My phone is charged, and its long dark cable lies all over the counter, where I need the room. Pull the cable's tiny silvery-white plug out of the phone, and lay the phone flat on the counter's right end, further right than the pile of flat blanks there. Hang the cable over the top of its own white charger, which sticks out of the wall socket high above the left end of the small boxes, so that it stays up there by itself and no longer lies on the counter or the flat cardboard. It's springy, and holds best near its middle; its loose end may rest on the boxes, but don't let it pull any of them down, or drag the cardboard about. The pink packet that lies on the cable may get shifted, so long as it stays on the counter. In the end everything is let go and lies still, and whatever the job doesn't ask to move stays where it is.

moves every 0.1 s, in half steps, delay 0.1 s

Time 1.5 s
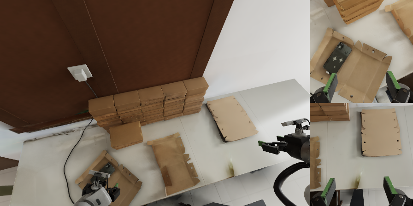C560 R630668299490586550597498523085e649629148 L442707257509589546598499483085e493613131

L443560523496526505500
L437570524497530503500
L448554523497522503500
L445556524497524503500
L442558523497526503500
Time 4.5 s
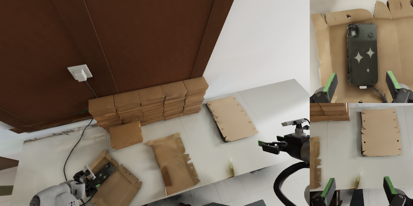C560 R630668299490586550597498523085e649629148 L410750264528591531573501432085e446621166

L496502505
L499502504
hold
hold
hold
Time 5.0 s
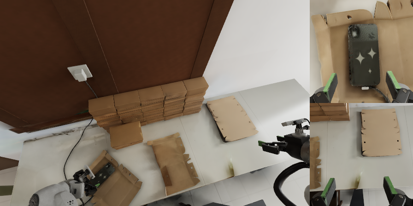C560 R630668299490586550597498523085e649629148 L409751265529590531572500431085e444622167

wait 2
L502504499
L506508502
L508512502
L511516505
L511520505
L510520507
L510520507
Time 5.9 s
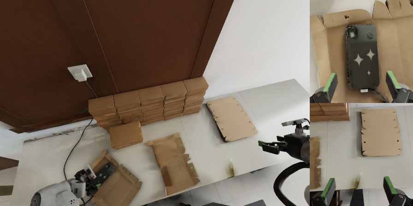C560 R630668299490586550597498523085e649629148 L411753265531590530571499429085e444623167

L508520509
L508520509
L508522509
L508522509501494502500
L506522508501494502500
